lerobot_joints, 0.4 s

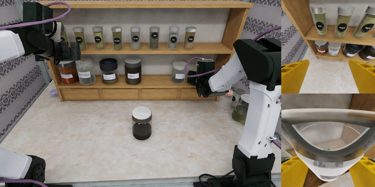R joints 5 104 47 41 26 7, 485 -329 135, 90 -35 -26, -36 -93 2, 79. L joints -6 67 66 -28 -12 -7, 373 283 307, 87 9 -48, 9 -100 -1, 92. Camera -229 12 530, 82 -3 -57, -4 -100 0
{"right_j1.pos": 5.0, "right_j2.pos": 104.4, "right_j3.pos": 46.5, "right_j4.pos": 41.3, "right_j5.pos": 26.0, "right_j6.pos": 6.9, "right_grip.pos": 85, "left_j1.pos": -5.8, "left_j2.pos": 67.3, "left_j3.pos": 66.5, "left_j4.pos": -28.1, "left_j5.pos": -12.1, "left_j6.pos": -6.9, "left_grip.pos": 99}

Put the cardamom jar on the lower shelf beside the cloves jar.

{"right_j1.pos": 4.6, "right_j2.pos": 108.5, "right_j3.pos": 50.8, "right_j4.pos": 40.1, "right_j5.pos": 25.7, "right_j6.pos": 6.9, "right_grip.pos": 41, "left_j1.pos": -5.8, "left_j2.pos": 67.3, "left_j3.pos": 66.5, "left_j4.pos": -28.1, "left_j5.pos": -12.1, "left_j6.pos": -6.9, "left_grip.pos": 100}
